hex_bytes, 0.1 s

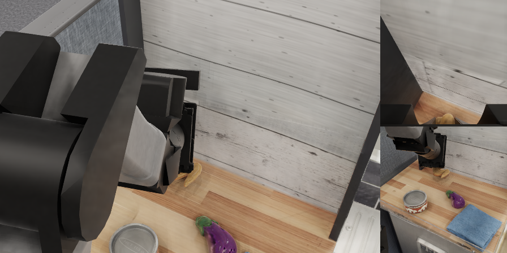R -31 580 509, 9 59 80, 99 0 -11, 26. Camera 612, 0 71 70, 100 0 0

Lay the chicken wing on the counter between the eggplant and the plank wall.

7EA8C076D79F7E4851F38
